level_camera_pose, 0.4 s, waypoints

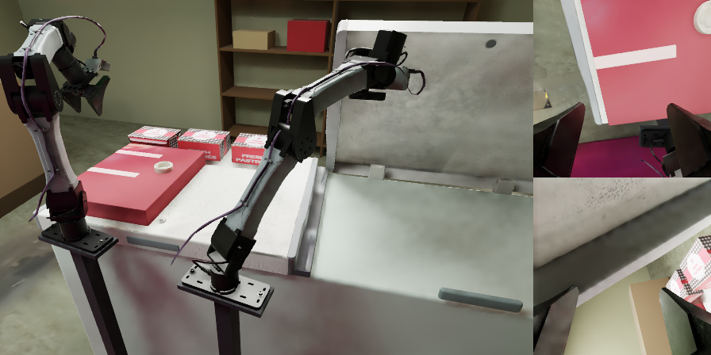R 258 203 1016, 4 19 98, -6 98 -19, 84. L -564 321 1034, 19 89 42, 92 -1 -39, 86. Camera 603, 0 48 88, 100 -1 0
R564551504504519598494598481084 L359580509519589542592499461086

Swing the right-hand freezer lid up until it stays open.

R571551522527504596493600498087 L359581509519589542592499461087
